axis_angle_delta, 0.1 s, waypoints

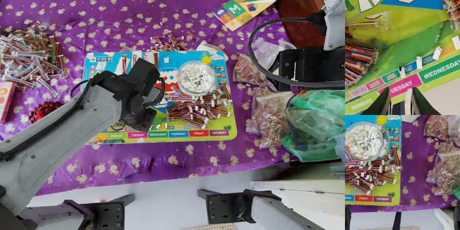R 278 -274 301, 46 2 -89, 1 -100 -1, 98. L 270 66 67, 9 -3 -100, -48 -88 -2, 21. Camera 91 -6 612, 33 -5 -94, -6 -100 3

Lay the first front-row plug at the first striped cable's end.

right position: 0.0 0.0 0.0
left position: 0.2 0.1 -2.1; rotation: -0.12 0.17 0.98 6.7; gripper: 2.2
